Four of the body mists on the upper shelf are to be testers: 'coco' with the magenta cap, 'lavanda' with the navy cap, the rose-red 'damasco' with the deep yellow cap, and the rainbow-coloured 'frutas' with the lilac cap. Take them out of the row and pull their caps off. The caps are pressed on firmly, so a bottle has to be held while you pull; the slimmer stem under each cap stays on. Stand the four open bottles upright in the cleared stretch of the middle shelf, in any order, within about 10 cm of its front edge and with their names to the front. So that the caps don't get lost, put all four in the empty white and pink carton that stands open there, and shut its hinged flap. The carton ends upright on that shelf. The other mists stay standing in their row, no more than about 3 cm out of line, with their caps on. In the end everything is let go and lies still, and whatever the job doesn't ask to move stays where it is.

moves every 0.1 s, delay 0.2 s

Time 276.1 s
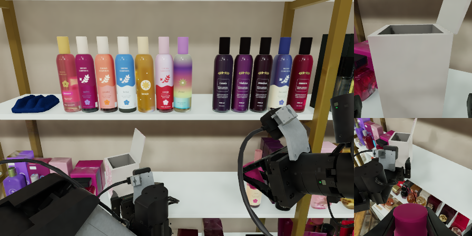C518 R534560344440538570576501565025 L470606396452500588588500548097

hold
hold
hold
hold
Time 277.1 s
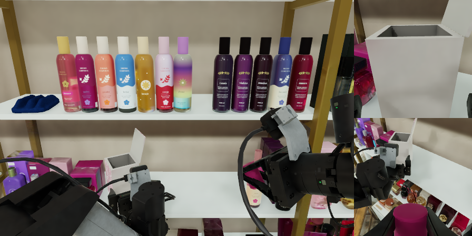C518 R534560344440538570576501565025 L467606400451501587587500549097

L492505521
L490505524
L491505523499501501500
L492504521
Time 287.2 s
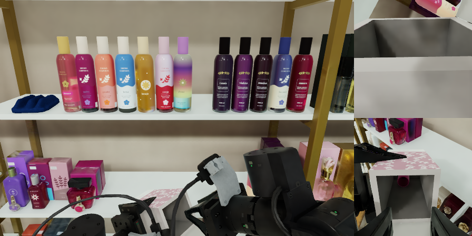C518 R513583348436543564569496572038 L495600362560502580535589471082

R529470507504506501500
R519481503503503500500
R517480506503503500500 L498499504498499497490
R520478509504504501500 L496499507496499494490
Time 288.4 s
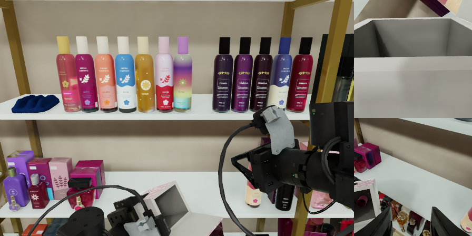C518 R537560360450528582585494553038 L491602369556504583548580464082

R525462516508508504500 L495493517492500484490
R519470512507506503500 L496492513494500488490
R517470510507506503500 L495490513494500487490
R520468512507506504500 L495489513494500486490
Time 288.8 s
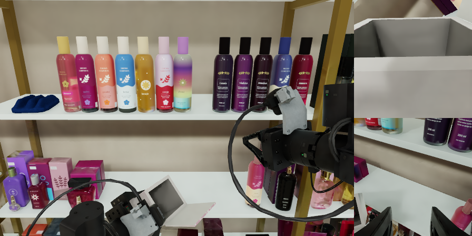C518 R543551365456522587588493546038 L488603373555506584557571458082

R526461517509509504500 L493492517492499484490
R520469511507506503500 L495496513493500488490
R519470510507506503500 L495496513493500487490
R522468512507507504500 L495494513492500486490
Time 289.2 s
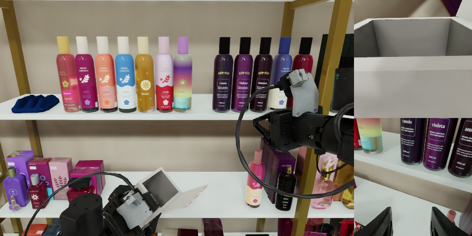C518 R549543370462515591592493539038 L486601378553505585566560455082

R526462516509509505500 L494493517491499485490
R520470511507507503500 L495494513493500488490
R520470511507508503500 L494497513492500488490
R523467512507509503500 L494501513490500487490
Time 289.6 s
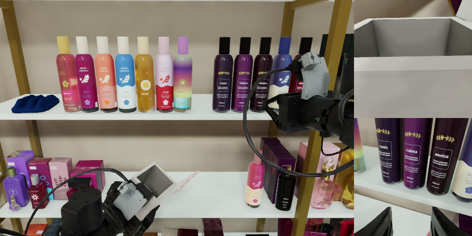C518 R555535375468508594594495533038 L484600383551504586574549453082

R530461516509511504500 L493502517488499486490
R525471512507509503500 L495501513491500489490
R524472512506509504500 L495501513490500488490
R524469514506510504500 L494501514490500487490
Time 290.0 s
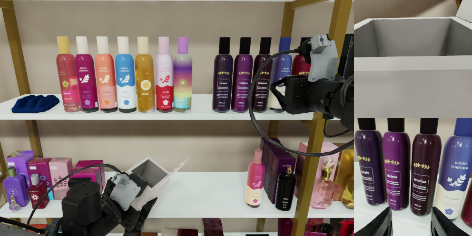C518 R561527380474501596596496526038 L481600387550505586580536452082

R529461519507512504500 L493502517488499486490
R523472513506510503500 L494501513491500489490
R522474515505509503500 L494502517489499487490
R522474518504509503500 L494504523487499485490
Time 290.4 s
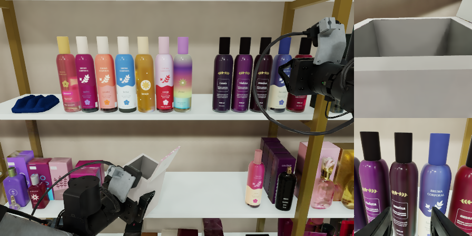C518 R567518386481494598598498519038 L479600392549506587584523451082

R521473517504508503500 L495504523488500486490
R518481515502507502500 L498507525490500489490
R513490510499506502500 L503509523492500492490
R511492508499505501500 L507510523494501494490
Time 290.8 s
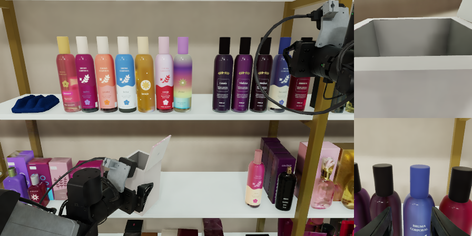C518 R571510393486488598599499514038 L477600399547507588587508452082

R509496507498505501500 L507509520495501496490
R509500506497504502500 L506506514496501497490
R509503504497504502500 L506502511498501498490
R507504502497503501500 L505501510
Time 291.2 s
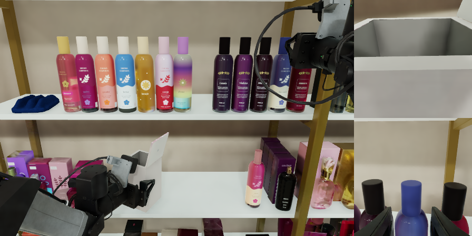C518 R572506395488486598599499512038 L477603407547510588588501453082

R506504500497503501500 L504501510
R506504500497503501500 L504502509
R506504500497503501500 L504501508
R506504500497503501500 L505500508
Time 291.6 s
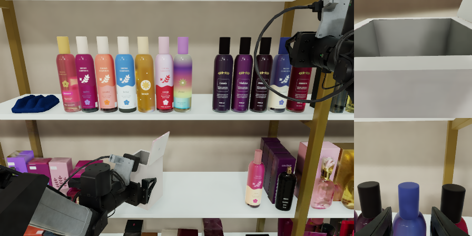C518 R573505396489486598599500511038 L478604410547510588588500453082

R505503500498503500500 L505499507
R504503500 L504499505
R503502501 L503499502
R502501501 L503498501
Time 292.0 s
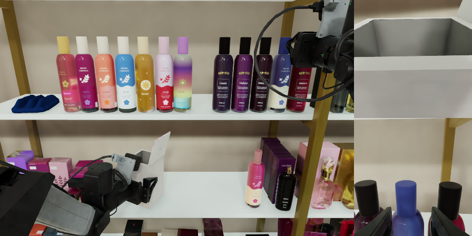C518 R574506396491488599600501509038 L479605412547510588588500453082

L503497501
L502497501
L502498501
L502498500
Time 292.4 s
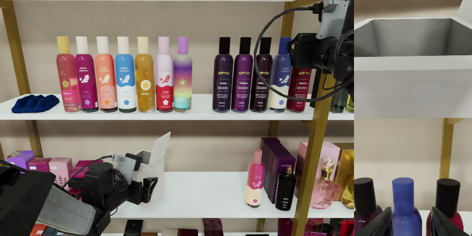C518 R574507396492489599600501508038 L479605413547510588588500453082

hold
L502501499
hold
hold
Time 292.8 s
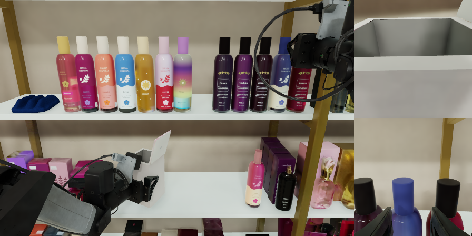C518 R574507396492489599600501508038 L479605413547510588588499453082

hold
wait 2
R494498510 L499504500
R490497521 L499508500
R490500529 L500513500
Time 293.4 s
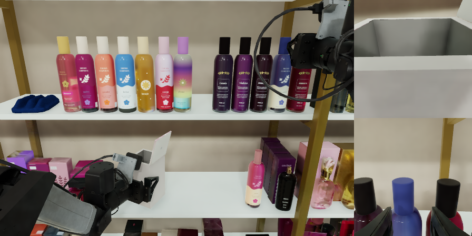C518 R574506397492488599600501508038 L480605413547510587588499452082

R492506532 L499516500
R497508527 L499515499
R499505521 L499513498
R499503510 L499510497
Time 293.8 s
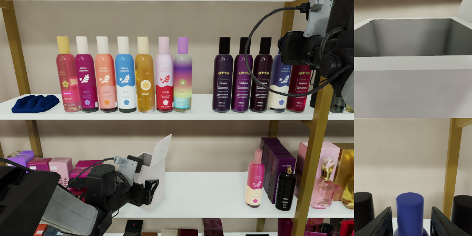C518 R571505405491487599600500509038 L480608413547511587588499452082

R498503504 L499508496
R498504501498500501462 L498508495499500500517
R498504501498500501462 L498508495499500500517
R498504501498500501475 L498509495498500500513
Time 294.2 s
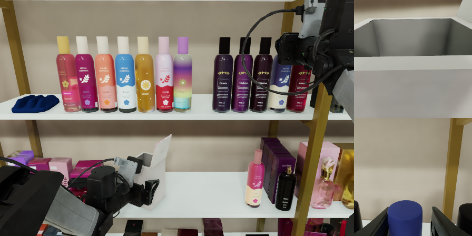C518 R572506409492487599600500508032 L480608414547509588588500452084

R498504501498500501476 L498524494492500502500
R498503501498500501476 L498534494488500503500
R499503501 L498536494487500503500
R499503501 L498536494487500503500
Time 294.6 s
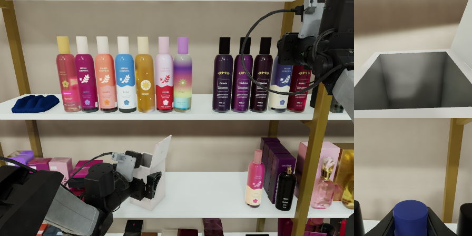C518 R571506409492487599600500508025 L480601414548499588588502452097

R499503501 L499532495488500503500
R499498500 L493519485491501502500
R499492499 L486507474494501501500
R499490493 L482495464497501501500
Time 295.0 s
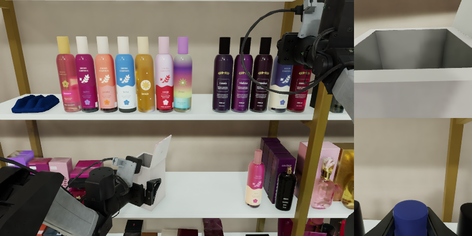C518 R571506409492488599600500508025 L480607413548506588588500452097

R499487486 L479485463
R499485480 L480484463
R499485469503499500490 L487490461
R499485458503499500490 L493495460
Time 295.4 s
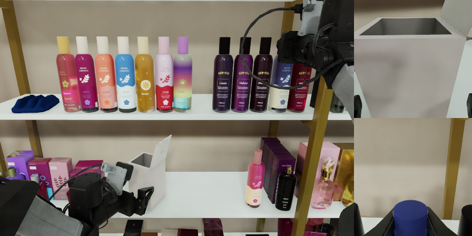C518 R571506409492491599600501508025 L474606401548509587588499452097

R499485448504499500490 L497497459498502500500
R500485458504499500490 L499499472
R495488459505500500490 L501498474498507500500
R489492460505501499490 L504497473498512499500
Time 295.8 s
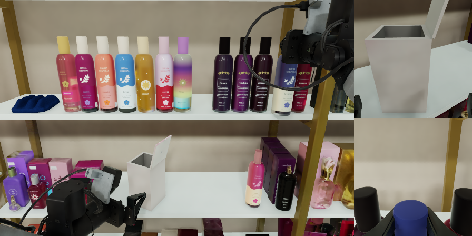C518 R571506400492493599600501508025 L471601387548507587588499452097

R486492458506501499490 L505498470497514499500
R477485458510502498490 L505495471498516498477
R472481461513504498490 L506495474497517498477
R469485467514506498490 L506498475496518498487
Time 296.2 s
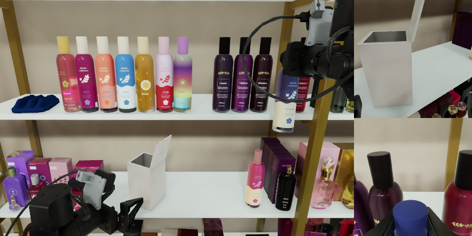C518 R567514393492502600600503508025 L472597379556505582583499444093

R481479476515506498490 L507502481495515498500
R487479479515509499490 L507501480496515498500
R487478478516510500490 L507500479496516498500
R480482474516510500490 L505497476496517498500
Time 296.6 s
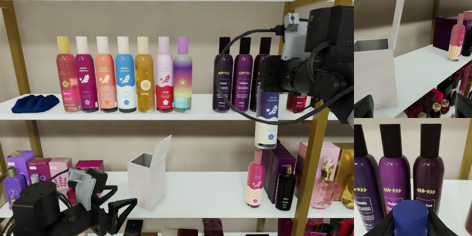C518 R554521386491504599600501509025 L473594372568504573574498432075

R487476475516508501490 L505497480497514498500
R491474476517509502490 L505497480497515498500
R491475477517510503490 L505496479497516498500
R484482475516510503490 L504494477497517498500
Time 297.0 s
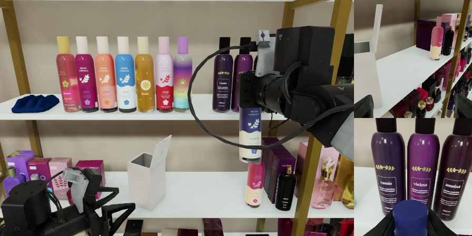C518 R543527383494505600600497506025 L474591366577503563563496423075

R489478478515508504490 L504493481498514498500
R493479480514510505490 L505492482498513498500
R493480480514511506490 L504492483498513498500
R486486478513510507490 L503490482498514498500
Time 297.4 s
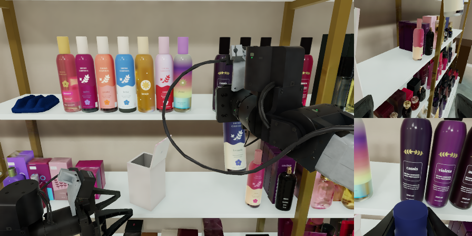C518 R533532379497504600600493503025 L475590360585502552552495415075

R491484482512508507490 L501491487499511498500
R494485484512509508490 L501491489499509498500
R491488485512510508490 L501490491500508499500
R482497485510510507490 L501489491501508499500
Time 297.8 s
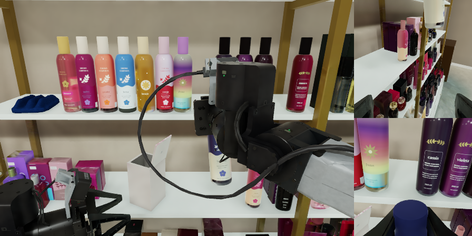C518 R524536374501501600600491499025 L476588355591501542542492410075

R485496489508508507490 L500490494501506499500
R487498490508508507490 L499491498501504499500
R488498489508509508490 L499492501
R481502486507508508490 L499493503
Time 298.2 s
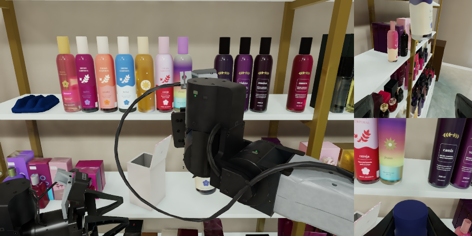C518 R515541371506498600599490494025 L477587352594500535535490407075

R485499489506507508490 L498494504
R486501490506507508490 L498495504
R486502489506508508490 L498496504
R479506487505507508490 L499498504
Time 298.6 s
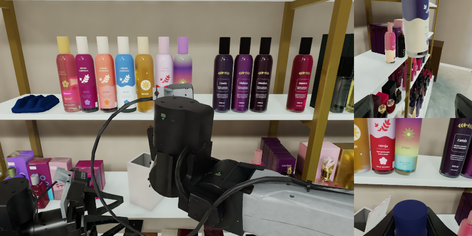C518 R506546367510497599599490489025 L477586351594499534534491406075

R484504490504506507490 L500500502
R487504492504506507490
R491501492504506508490
R491500492504505508490
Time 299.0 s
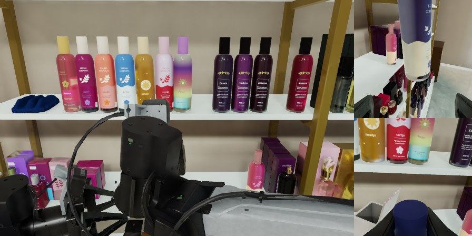C518 R497551364515496599598490485025 L476585352594499534534491406075

R490500492504503507490
R494496494504502507490
R497494495504502507490
R498493496503502506490
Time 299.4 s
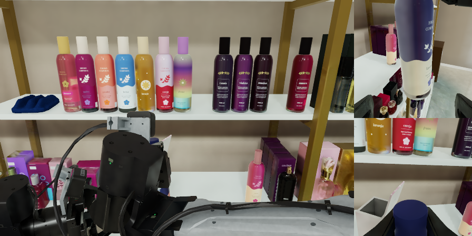C518 R492555362520495598597491480025 L476585352594499534534491406075

R498494497503501506490
R497493497503501506490
R496492497503500506490
R496491497503500506490
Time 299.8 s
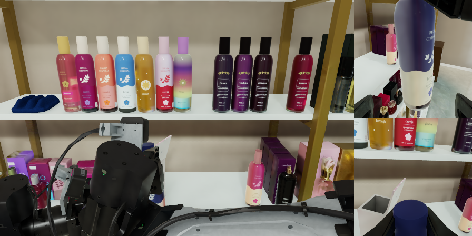C518 R490558361523495597597491477025 L476585352594499534534491406075

R497489498503499506490
R500487499504499506490
R501486499504499506490
R501486499504499506490
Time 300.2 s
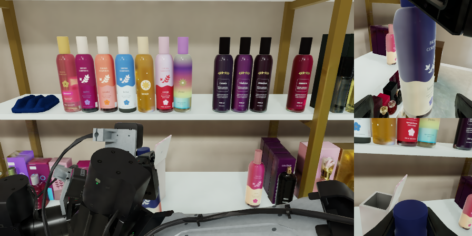C518 R488559361524496597597491476025 L476585352594499534534491406075

R501487500503499505490
R501487500503498505490
R501486500503498505490
R501488500503498505490
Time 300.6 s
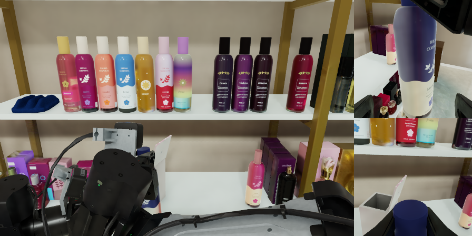C518 R488559360525495597597492475025 L476585352594499534534491406075

R501490500503498504490
R501492500502498503490
R501494500
R501495500
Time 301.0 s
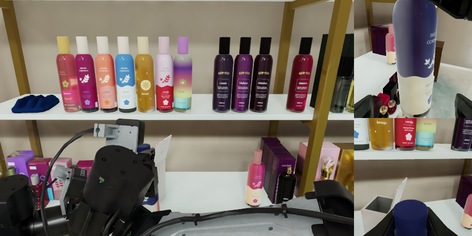C518 R488557360524495597597496475025 L476586352594499534534491406075

R501495500
R502496500
R503496500
R503498500
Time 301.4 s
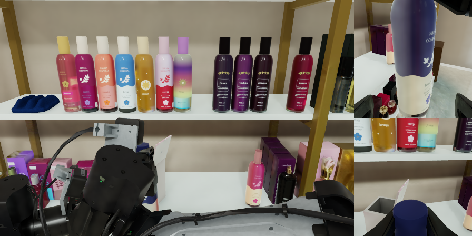C518 R488557360523494597597496477025 L476586352594499534534491406075

hold
hold
hold
hold
